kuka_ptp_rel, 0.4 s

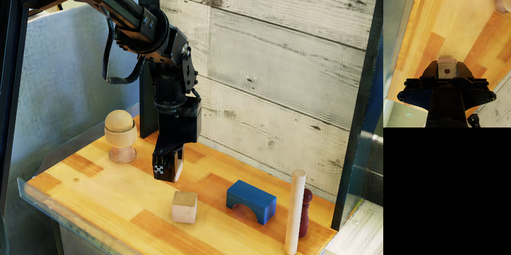R joints 21 28 10 2 52 82, 330 126 76, -1 0 -100, 89 46 -1, 30. Camera -85 -266 508, 63 54 -55, 65 -76 0

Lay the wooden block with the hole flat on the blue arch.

PTP_REL {A1 -7.43, A2 3.03, A3 -7.47, A4 0.87, A5 3.64, A6 3.31}
GRIP(0.0)
